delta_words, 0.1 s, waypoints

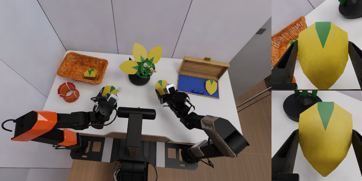R 164 756 410, -34 33 88, 92 -9 39, 73. L -125 707 354, 15 30 94, 80 52 -30, 73. Camera 889, 1 89 46, 100 -1 0

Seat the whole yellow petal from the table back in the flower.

R left 52 up 30 away 7 tipaway 9 ccw 4 tipleft 3 close 14 L right 0 tipaway 0 close 14
